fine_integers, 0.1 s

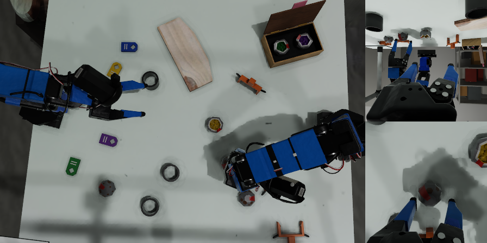R -95 -111 36, 0 -1 -100, 97 -26 0, 45. L 3 103 123, -2 -90 -44, 100 -2 -1, 49. Camera -118 1 722, 16 2 -99, 12 -99 0
-9452,-11096,3649,24915,19076,-139,4515,334,10304,12283,15518,15357,-9749,4864

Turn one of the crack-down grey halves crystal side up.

-9349,-10936,2675,24984,19128,-112,4568,335,10301,12289,15517,15353,-9749,4960
